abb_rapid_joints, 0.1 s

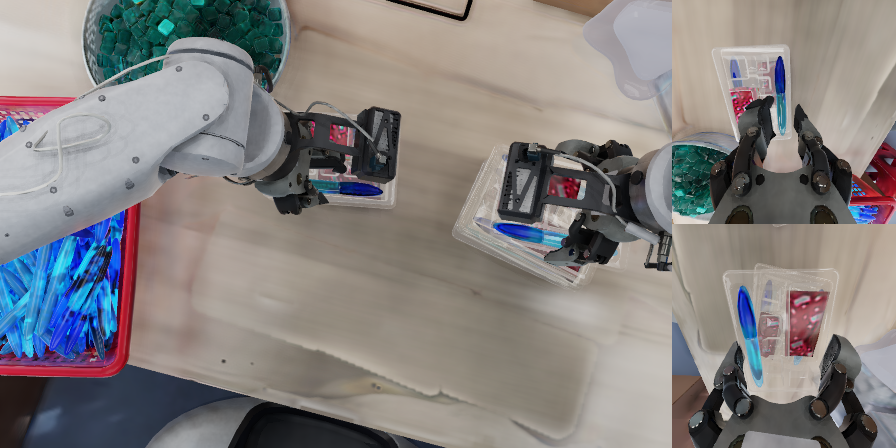R joints -15 -44 4 -85 -32 -48 50, 431 -165 119, -1 35 -94, 100 3 0, 106. L joints 41 -58 -27 -85 44 -36 -59, 403 86 69, 4 -37 -93, -99 -16 2, 24. Camera 232 22 926, 15 4 -99, 26 -97 0
T_ROB_R: MoveAbsJ [-14.6,-43.7,3.6,-85.2,-31.9,-48.1,50.2], vmax, fine, tool0;
T_ROB_R: g_MoveTo 106.1;
T_ROB_L: MoveAbsJ [40.9,-58.1,-27.3,-85.2,44.2,-36.0,-58.5], vmax, fine, tool0;
T_ROB_L: g_MoveTo 24.4;

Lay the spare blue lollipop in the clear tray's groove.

T_ROB_R: g_MoveTo 103.4;
T_ROB_L: MoveAbsJ [40.2,-57.1,-28.0,-87.4,42.5,-35.3,-60.4], vmax, fine, tool0;
T_ROB_L: g_MoveTo 23.8;
